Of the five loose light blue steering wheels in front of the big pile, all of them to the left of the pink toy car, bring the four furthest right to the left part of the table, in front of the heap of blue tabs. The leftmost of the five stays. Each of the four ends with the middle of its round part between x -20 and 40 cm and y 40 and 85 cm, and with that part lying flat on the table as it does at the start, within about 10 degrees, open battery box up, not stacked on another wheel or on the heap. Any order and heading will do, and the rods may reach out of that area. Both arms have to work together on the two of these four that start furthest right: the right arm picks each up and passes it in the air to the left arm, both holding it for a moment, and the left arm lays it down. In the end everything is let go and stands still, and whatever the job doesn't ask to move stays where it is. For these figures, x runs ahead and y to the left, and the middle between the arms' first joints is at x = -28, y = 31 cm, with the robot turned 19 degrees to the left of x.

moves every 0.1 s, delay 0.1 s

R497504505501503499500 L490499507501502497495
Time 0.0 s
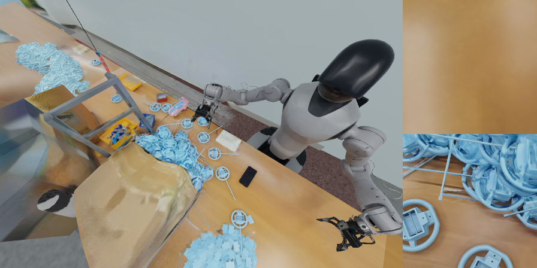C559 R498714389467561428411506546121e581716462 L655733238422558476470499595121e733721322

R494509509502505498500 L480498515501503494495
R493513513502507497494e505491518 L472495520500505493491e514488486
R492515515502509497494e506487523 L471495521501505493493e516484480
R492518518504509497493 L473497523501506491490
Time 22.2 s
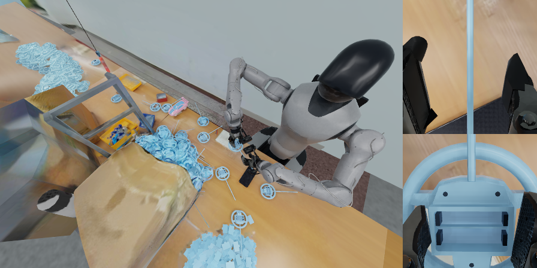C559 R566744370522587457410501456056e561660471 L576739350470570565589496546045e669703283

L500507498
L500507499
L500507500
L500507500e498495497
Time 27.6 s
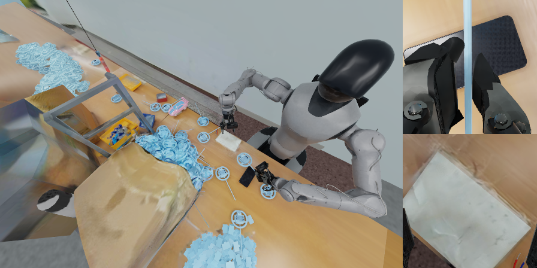C559 R550739393509580440401511499079e597694489 L595749324460571558580496560005e696693270

R483503522496517495500 L528506478500490499496
R484503522496516495500 L528506477500490500496
R484503523496516495500 L528505477500489500496
R484503523497516495500 L529506477500489500496
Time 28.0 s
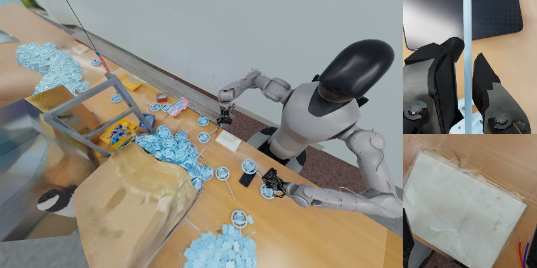C559 R543740401500576435404518520079e606698490 L605751314452571552570496571005e711688270

R483503523497516496500 L529506477500490500496
R483503522496516496500 L529507477500490499496
R484503523496516496500 L529506477500489499496
R484503523496516495500e514501501 L529506477500489500496
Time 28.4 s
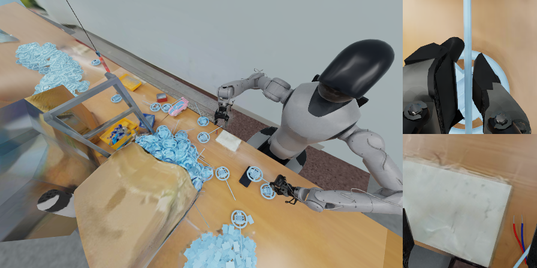C559 R537741408491573433410524538079e612700489 L614753306445570546560495580005e723682271

R484503523496516495500e513501500 L529507477499490500496
R485504525497516496500 L529507477499490499496
R485503524497516496500 L530507478500490499496
R486503525496516496500 L530507478500489499496
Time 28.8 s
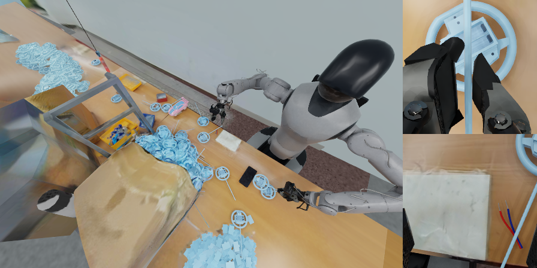C559 R530742418480571432424532557079e618702489 L626755295438570535546496589005e733671274

R486503525496516496500 L530508478500489499496
R486503526496516495500 L529507479500490499496
R487503526496516496500 L530507478500490499496
R487503527497516496494 L530507477500489499496
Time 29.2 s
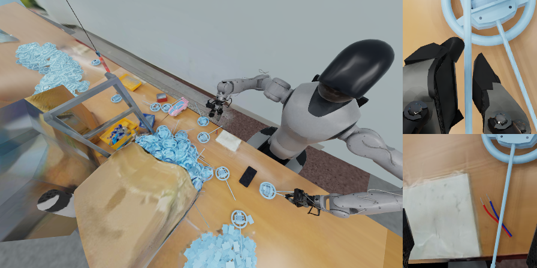C559 R525743427470569434439539568079e622703488 L635757288434570527534496594005e738663276

R487503527497516496494 L531508477500489499496
R487502527496515496493 L530508477500490499496
R488502527496515496500 L530508477500490499496
R488502528496516496495 L529510477500490499496
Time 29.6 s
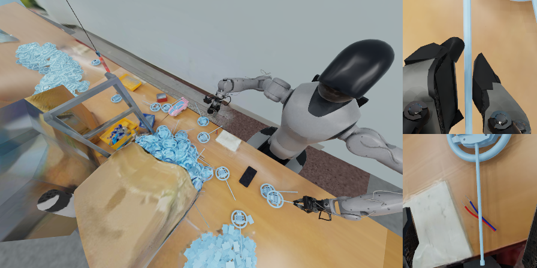C559 R521744438461568438457546578072e625704487 L645759278431570517520496598005e741656279

R489502528496516496500 L529513478500491499496
R489503529496516496495 L527518479500492499496
R489502529497516497500e504508494 L525521480500493499496
R490502529497515497494e503508494 L521526485500496500496
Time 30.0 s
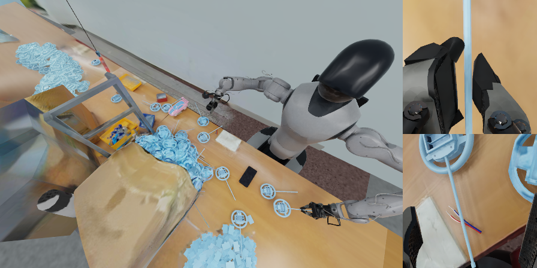C559 R516746450451568446481553583066e627706485 L657766268430571508507495600005e742656279

R490502529496515496500 L517529488500498500496
R490503530496516496494 L511525493
R490502529496515497500 L506518497
R490502529496515497494 L502512500
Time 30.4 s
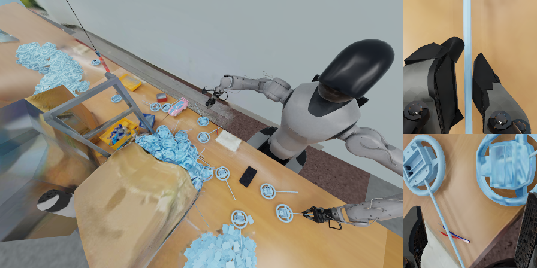C559 R512747461445568452499557582060e627708484 L661774264429571506505496600005e741660278

R490502530497516496500 L501510501
R490502529497516496494 L500505501500500500540
R489502528496515497500 L500502501500500500540
R489503527496515497495 L500500501500500500533
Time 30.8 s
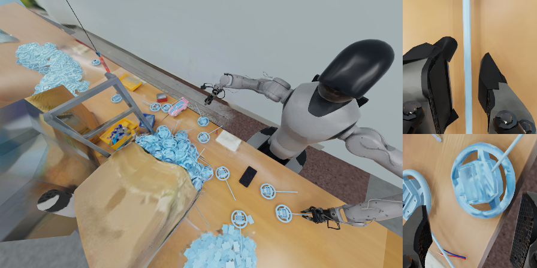C559 R509748473439570462521560577054e626709483 L662777264430571507505495600023e740663278

R489504526497515496500 L500499501500500500513
R488507521497515496495 L500487501
R486510518497515497500 L501476500
R487514510497513497500 L500472498
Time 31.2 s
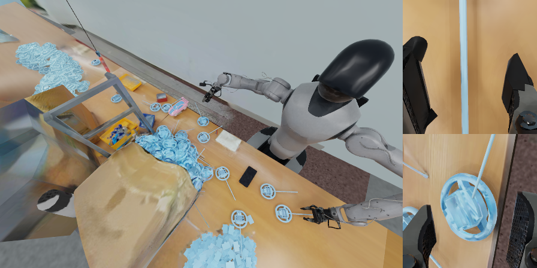C559 R504752484436572474543562566048e623710482 L662773265430571507505495600045e741660278

R489514504497511497500e491504497 L499475499
R491512501498508498500e492503498 L499480499
R494508500499505498500 L499486499e497485500
R495507498499504499500 L500489499e496486499
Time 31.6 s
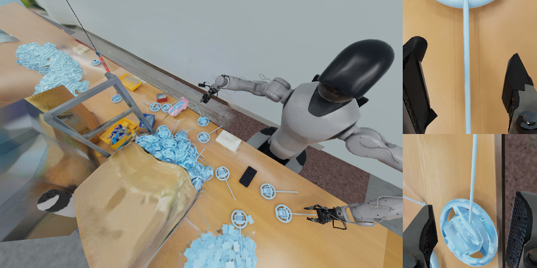C559 R501756485435573479552562558047e620712481 L661766264429571507505495600045e742653280

R495507498499503499500 L502491501
R496508498499503499500 L501491501
R496506499 L500492501
R496504498500502500500 L500493500
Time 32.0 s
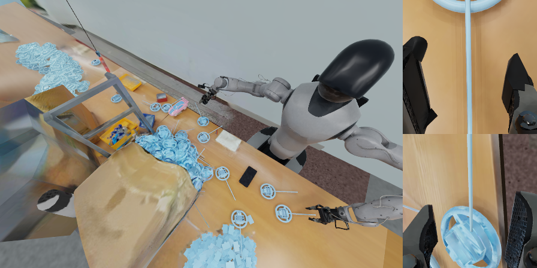C559 R499759485435574481555563555047e618714480 L662762265430571507505495600045e741649280

R497505499500503499500 L500493500
R497505498 L499493499
R497505498499502499500 L499493500
R498503499 L499495500
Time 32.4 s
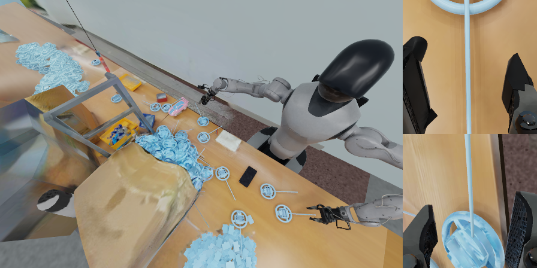C559 R498761484436574483558562553047e618714479 L662760264430571507505495600045e741647280

L500498500
hold
hold
R493507497500497501500
R487514494500495500500
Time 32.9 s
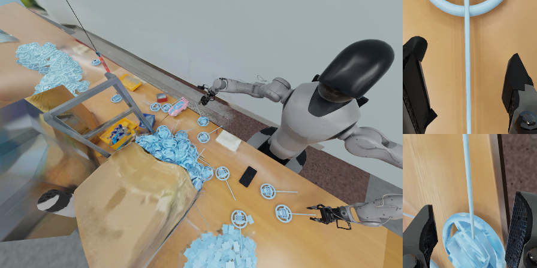C559 R497762484435574482557563553047e616715478 L662759265430571507505495600045e741646280

R485518492500495500500
R484516491500495500500
R489514494
R492510496
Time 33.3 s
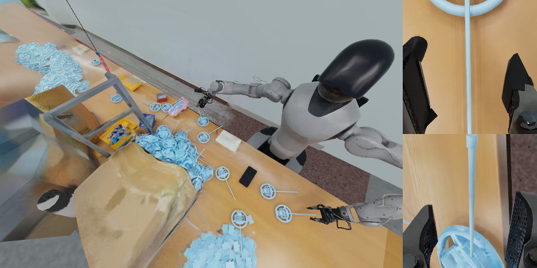C559 R492769481437574478554563556047e610715478 L662759264430571507505495600045e741646280

R494508496
R495507496
R497504498500499500460
R498501499501500500460
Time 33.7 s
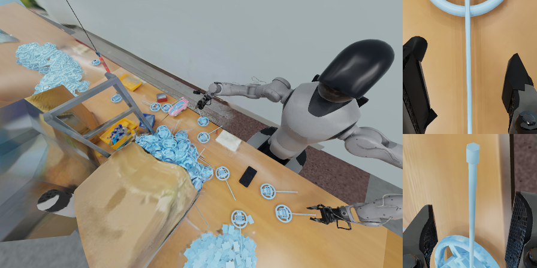C559 R490771479437575478554563556036e608716477 L662759264430571507505496600045e741646280

R499500500501500500464
R500500499500500501483
R501501500500500500495
hold
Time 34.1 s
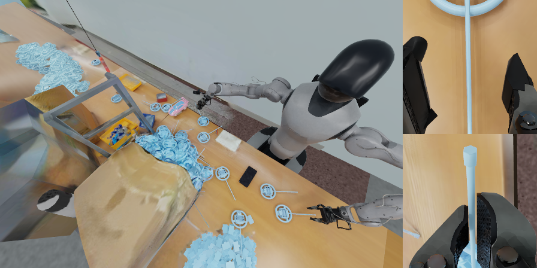C559 R489771479437574478554563557005e608715477 L662759264430571507505495600045e741646280

hold
R501491501
R501482501
R498471501
R498469500
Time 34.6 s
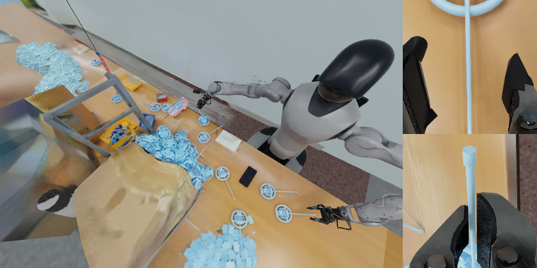C559 R490766479438575478555562556004e608714478 L662759264430571507505495600045e741646280

R498470501
R499472501
R499483501
R499493500
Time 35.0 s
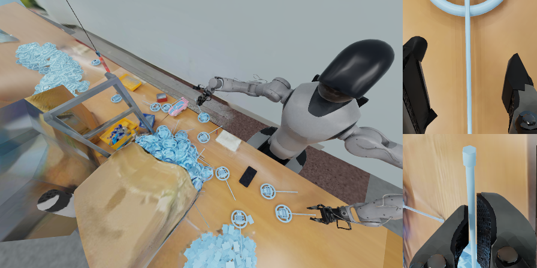C559 R490757479437575478554562556004e608712480 L662759264430571507505495600045e741646280

hold
hold
R503491492500498500496 L491494506499502499505
R506482483500496500496 L483488512499503499505
R507477476500494501496 L476483516499504499509
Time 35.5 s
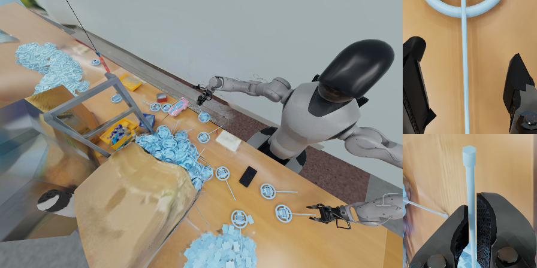C559 R491754477438575477554562558004e609712481 L660758266431572507506496600048e741645281

R508477474500494501496 L476483517499505499507
R509480473500494501496 L474481517499505499510
R509481472500494501496 L475481517499505499506
R510484470500494500496 L474481518499505499509
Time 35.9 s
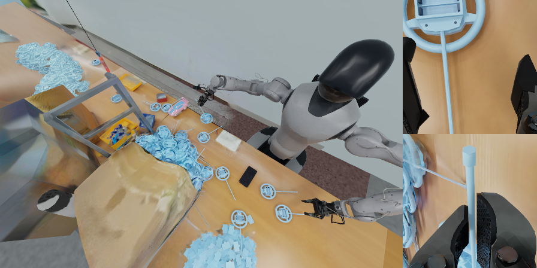C559 R494746466439574472548562562004e611711482 L651752273433574511513497599059e741644281

R509486468500494500496 L474482518499505499506
R510490467500494500496 L473483519500505499508
R511493466500493500496 L472484520500505499505
R511496465500493500496 L471485521499505500507
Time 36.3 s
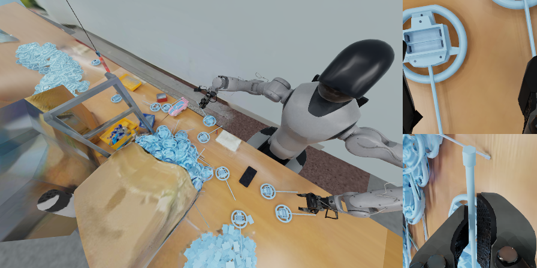C559 R497741454442574467543562565004e612710482 L642745280437576515519497598069e741645281

R511498465500494500496 L471486521499505500505
R511499465500494500496 L471488521500505499506
R511499465500494501496 L470488520500505500500
R511499465500494501496e499508493 L470489521500504500500
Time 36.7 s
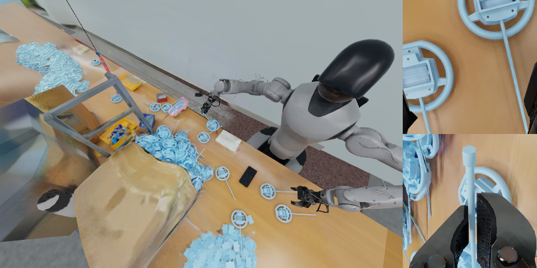C559 R502740438445575462537562569004e612711481 L631741289440578519527498596077e739656278

R511500464499494500496 L470491522499504500500
R510499463499494500496 L469492523500505500500
R510499465500494500496 L469493522500505500500
R511499465500494501496 L469494521500504500500
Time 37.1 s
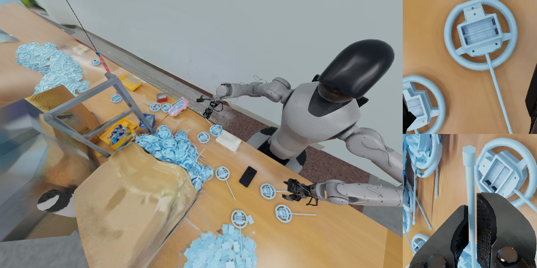C559 R506740426448575458532562571004e611713479 L622739297443579521532498595077e735670275

R510499465500494501496 L470495521500504500500
R511499464500494500496 L470497522500504499500e467547499
R510498464500493500496 L470497522500504499500e464544501
R510498464500493501496 L469496523501504500500
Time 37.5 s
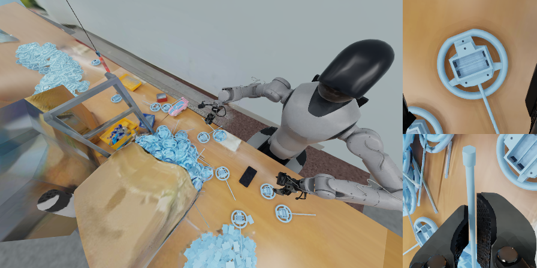C559 R511741411452575454526562574004e608715478 L609738306446581524538498593077e721688273

R510498465500494501496 L470497522500504500500
R511498465500494500496 L471498523500505499500
R510498465500494501496 L471498523500505499500
R510498464500494501496e487508488 L471498522499504499500
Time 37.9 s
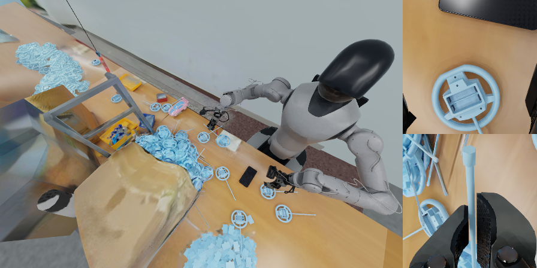C559 R515741399456575451521562576004e604716476 L600737313449582526543498590077e708698274

R511498464499493500496 L472498522499504498500
R510498463499493500496 L472498523500505498500
R510498465500494501496 L471498522500505499500
R511498463499495500496e501531453 L472498522500504499500
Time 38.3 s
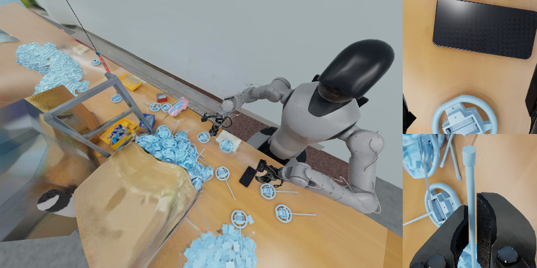C559 R519741386460575448513561578004e600720469 L589737322452583528548498588077e691702276

R512495458496495499496 L472498523499504499500e461494502
R511496461498494500496 L472498523499505498500e461489502
R511498463499494500496 L472498521499505498500
R511498463499494500496 L472499521499504498500
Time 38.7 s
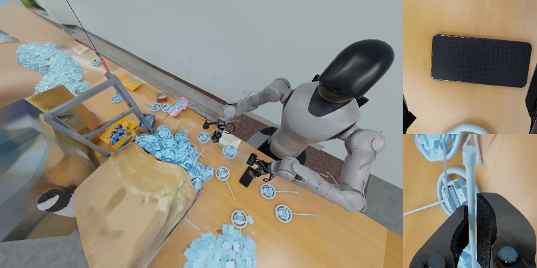C559 R523741372464575445507562578004e598728455 L578737330456584530553497585077e677701278

R511498464499494500496 L473499522499504498500
R506498477499496500496 L484499515500503499500e478487502
R505499481499497500496 L486499512500503500500e482485500
R505499481500497500496 L485500509498503499500
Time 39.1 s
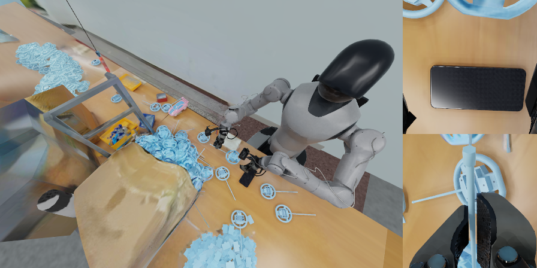C559 R526740360468574442502562578004e596731447 L570736337459585532557497582077e665698281

R507499479500496500496 L484499513499503499500
R504498485 L490499510
R503499488 L492500508e488489501
R503500489500498500496 L492500507500502499500e488487500
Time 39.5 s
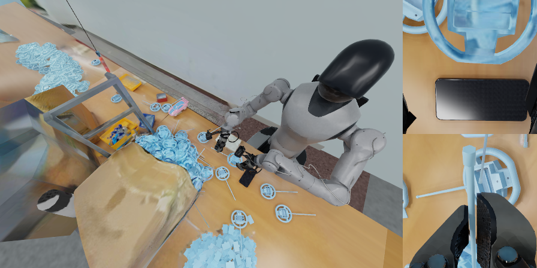C559 R528740354469575441499562579004e595731442 L564736341460586533559496581077e659695283

R504500489 L492499506
R502499492 L494499505
R502499493499499500496 L495500506
R502499493 L495500505500501499500
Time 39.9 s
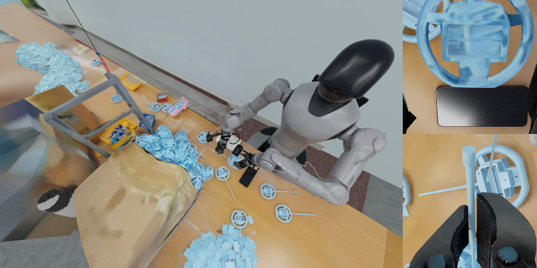C559 R529740351471575440498562578004e594732440 L562736343461586533560497580077e656692283

R502500493500498500496 L495500506e492490500
R502499493 L496499506e492488499
R501499496 L497500503
L499500502
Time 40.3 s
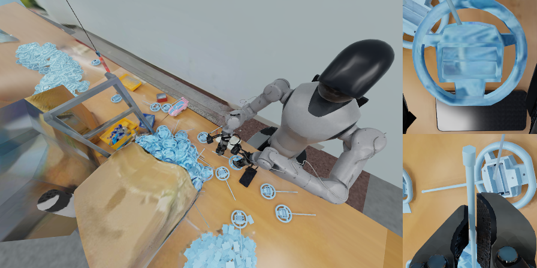C559 R530740348472574439497562578004e594732438 L560736344462586533560496580077e653690284

hold
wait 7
L497509501
L495517502
L496520501
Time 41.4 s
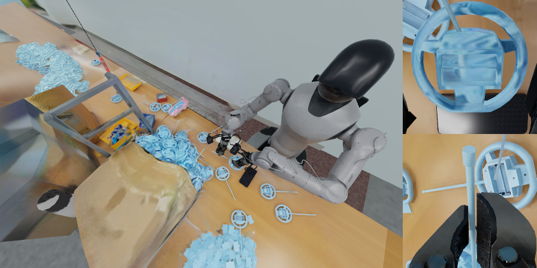C559 R530740348472574439497562578004e593732438 L559738345462586533560496580077e653690284

L498512501
L499509500
L499509500
L500511500
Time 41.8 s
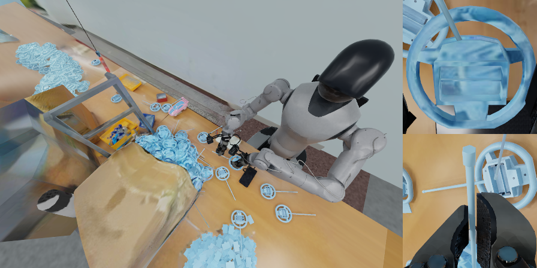C559 R530740348472574439497562578004e593732438 L558743345462586533560496580077e652692286

L500509500
L500508500
L500507500
L500507500
